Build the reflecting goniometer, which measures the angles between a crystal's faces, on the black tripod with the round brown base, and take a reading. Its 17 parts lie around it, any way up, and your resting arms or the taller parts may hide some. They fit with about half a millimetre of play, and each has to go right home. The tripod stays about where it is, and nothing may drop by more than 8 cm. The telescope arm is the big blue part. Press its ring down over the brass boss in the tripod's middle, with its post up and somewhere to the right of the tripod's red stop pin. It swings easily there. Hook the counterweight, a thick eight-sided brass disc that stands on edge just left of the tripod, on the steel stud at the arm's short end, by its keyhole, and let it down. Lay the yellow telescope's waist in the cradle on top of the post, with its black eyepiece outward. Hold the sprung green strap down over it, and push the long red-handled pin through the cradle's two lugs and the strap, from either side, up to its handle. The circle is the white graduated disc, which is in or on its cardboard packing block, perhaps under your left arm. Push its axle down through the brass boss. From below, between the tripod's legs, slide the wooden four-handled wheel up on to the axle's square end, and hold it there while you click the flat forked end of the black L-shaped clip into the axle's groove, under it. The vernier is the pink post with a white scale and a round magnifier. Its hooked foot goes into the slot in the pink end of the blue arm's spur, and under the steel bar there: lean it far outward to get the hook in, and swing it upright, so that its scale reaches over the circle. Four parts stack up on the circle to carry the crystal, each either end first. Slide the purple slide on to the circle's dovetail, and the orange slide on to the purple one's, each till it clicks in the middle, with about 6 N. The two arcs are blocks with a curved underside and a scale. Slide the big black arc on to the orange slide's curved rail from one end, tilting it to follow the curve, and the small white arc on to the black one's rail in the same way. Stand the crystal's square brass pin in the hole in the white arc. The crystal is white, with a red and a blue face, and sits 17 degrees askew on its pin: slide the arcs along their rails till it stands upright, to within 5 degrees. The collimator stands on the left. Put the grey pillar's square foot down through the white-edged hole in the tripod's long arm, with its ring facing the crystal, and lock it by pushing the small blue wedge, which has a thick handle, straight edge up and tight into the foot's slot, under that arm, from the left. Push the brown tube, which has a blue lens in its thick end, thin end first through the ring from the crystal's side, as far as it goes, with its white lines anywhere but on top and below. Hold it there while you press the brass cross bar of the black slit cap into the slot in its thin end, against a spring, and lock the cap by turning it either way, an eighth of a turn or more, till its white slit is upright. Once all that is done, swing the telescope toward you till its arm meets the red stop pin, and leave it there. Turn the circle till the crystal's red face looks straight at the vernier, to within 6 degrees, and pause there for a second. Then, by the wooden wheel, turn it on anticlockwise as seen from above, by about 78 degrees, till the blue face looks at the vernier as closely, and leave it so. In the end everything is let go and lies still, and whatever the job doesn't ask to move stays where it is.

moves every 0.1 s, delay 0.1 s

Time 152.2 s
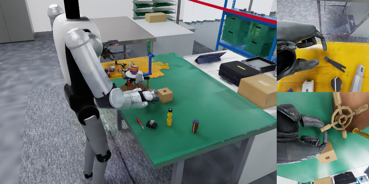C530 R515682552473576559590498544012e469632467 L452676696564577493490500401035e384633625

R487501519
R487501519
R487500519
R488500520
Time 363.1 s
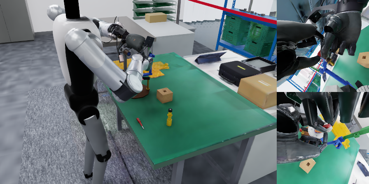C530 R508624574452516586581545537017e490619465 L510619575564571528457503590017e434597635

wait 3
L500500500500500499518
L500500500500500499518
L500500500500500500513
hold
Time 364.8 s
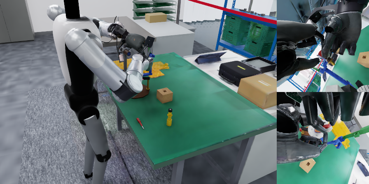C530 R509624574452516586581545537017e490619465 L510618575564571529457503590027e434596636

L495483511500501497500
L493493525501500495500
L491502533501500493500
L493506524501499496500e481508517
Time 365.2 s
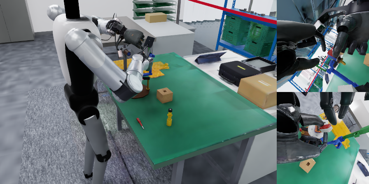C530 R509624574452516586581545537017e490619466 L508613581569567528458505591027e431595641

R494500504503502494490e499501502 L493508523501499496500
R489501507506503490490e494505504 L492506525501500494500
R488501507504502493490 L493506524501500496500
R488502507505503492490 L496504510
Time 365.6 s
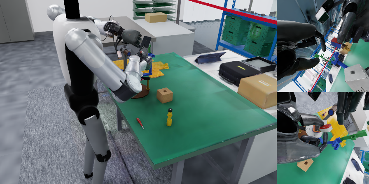C530 R507623576456516588586536537017e489620467 L505615591573562529458507590027e424597648

R486501509507503488490 L499502502
R484504510506503489490
R487504508505503491490e475518510
R489503506505502493490e472518509
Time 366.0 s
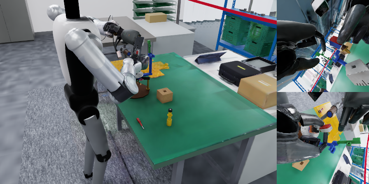C530 R501623580463515592592515535017e484624470 L505616592573562529458508590027e422597649

R494504503503502498490
R496503503502502497490
R496501503502502496490
R494502504502501496490e482509506
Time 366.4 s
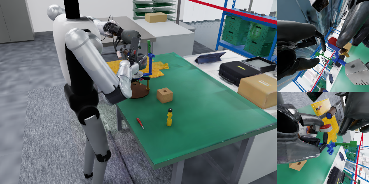C530 R499624581466512593594510533017e478628472 L505616592573561529458507591027e422597649

R495502504502501496490e479510507
R496503503502502498490
R496502503502501497490
R497502502501501497490
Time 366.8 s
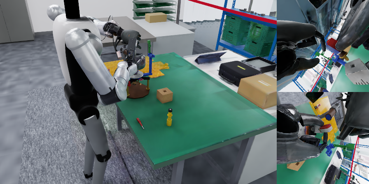C530 R497624582468511594595503532017e472631474 L505616592573561529458507591027e422597649

R498502501e489505503
R499502500e490504502
R500502500
hold
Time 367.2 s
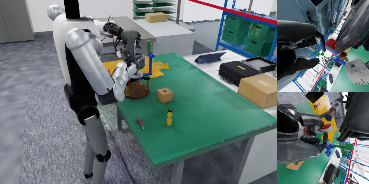C530 R497624582469511594595501531017e470632475 L505616592573561529458507591027e422597649

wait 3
R500503501500501501490
R500505501500501502490
R500505501
R501504501e489504504
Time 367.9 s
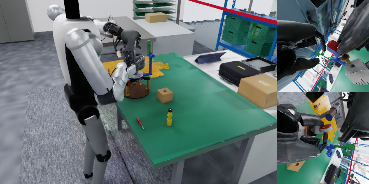C530 R497625583470511595595502530017e469632476 L505616592573561529458507591027e422597649

R500503501e488504504
R500503500
hold
hold
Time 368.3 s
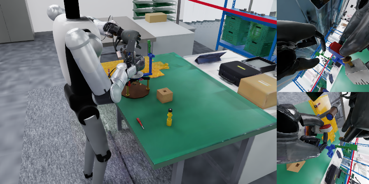C530 R497626583470511595595503530017e466633477 L505616592573561529458507591027e422597649

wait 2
R500501501
hold
R500501501
R500501500501499499490
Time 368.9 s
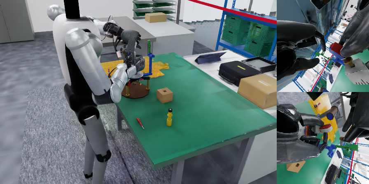C530 R497627583470511595595503530017e466633477 L505616592573561529458507591027e422597649

R500502501
R501502501500501500490
R501501501500502501490e490503504
R500501501500503501490e487503505
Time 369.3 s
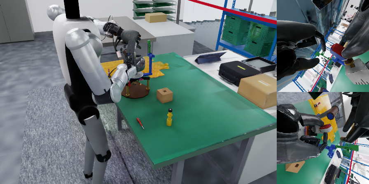C530 R497627583470511595595502530017e465633477 L505616592573561529458507591027e422597649

R499502501500501501490
R500503501500499500490
R501502500
R501502500
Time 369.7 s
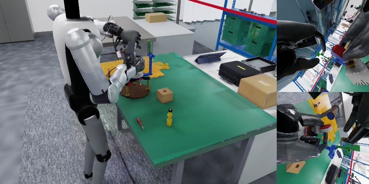C530 R497628584471510595596502529017e463634478 L505616592573561529458507591027e422597649

hold
hold
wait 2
R500501501
R500501501499501500490
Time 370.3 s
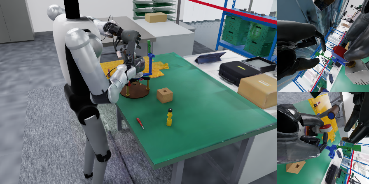C530 R497629584471510595596502529016e463634478 L505616592573561529458507591027e422597649

R500502501
hold
R500502501
R500502501
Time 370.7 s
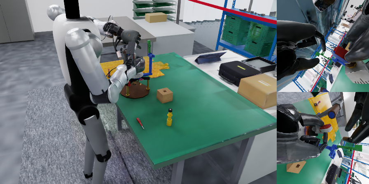C530 R497629584471511595596502529016e463634479 L505616592573561529458507591027e422597649

R500502501
hold
hold
hold
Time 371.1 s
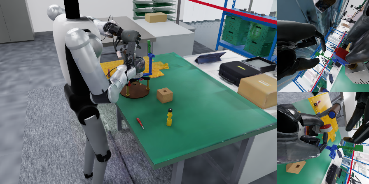C530 R497630584471511595596502528016e463634479 L505616592573561529458507591027e422597649

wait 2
R500501500500503501490
R500501500500506501490
R499501500500507500490
R499501500500507500490
R499501500500507501490e481503507
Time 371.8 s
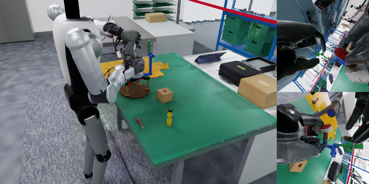C530 R498630584479511597598502521016e460635480 L505616592573561529458507591027e422597649

R499501500500507501490e478503508
R500501499500507501490
R500501499500507501490
R500501499500504501490
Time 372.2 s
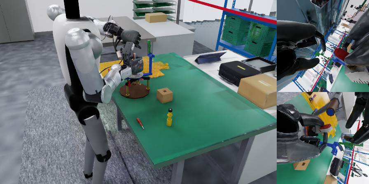C530 R497630584488511599599502511016e454635483 L505616592573561529458507591027e422597649

Re492501503
Re494500502
hold
hold
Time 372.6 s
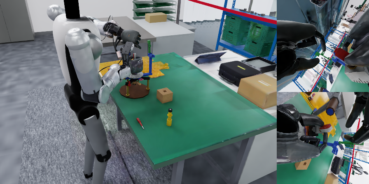C530 R497630584490510599600503509016e451636484 L505616592573561529458507591027e422597649

R500501500499501500514
R500501500500501500514
R500501499500500500512
hold
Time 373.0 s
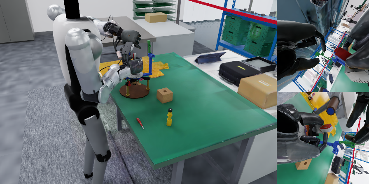C530 R497631584491511599600503509022e451636484 L505616592573561529458507591027e422597649

hold
R501498500
R501498500
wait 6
R500499497500500500510 L507498513498494501500
R500499493500500500510 L515496526496489502500
